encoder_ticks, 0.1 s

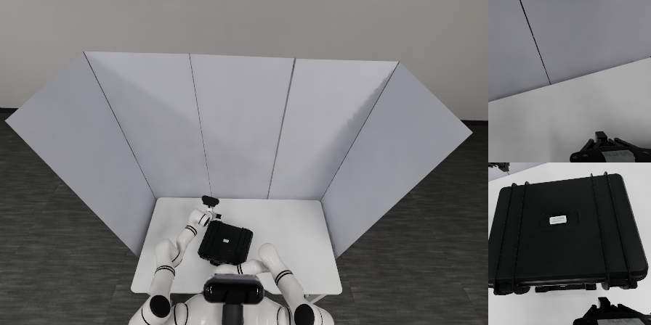R joints 83 126 -159 -75 46 78 129, 259 39 113, 35 -2 -94, -25 -96 -8, 0. L joints -64 -107 110 37 -39 -49 -16, 563 138 153, 51 -10 -86, -23 -97 -2, 0. Camera -79 -13 1413, 65 -1 -76, 3 -100 3
2994,3477,241,1195,2566,2930,3514,0,1324,831,3303,2473,1603,1490,1868,0

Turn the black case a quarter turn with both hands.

3027,3519,249,1263,2564,2920,3508,0,1319,815,3303,2431,1599,1520,1883,0
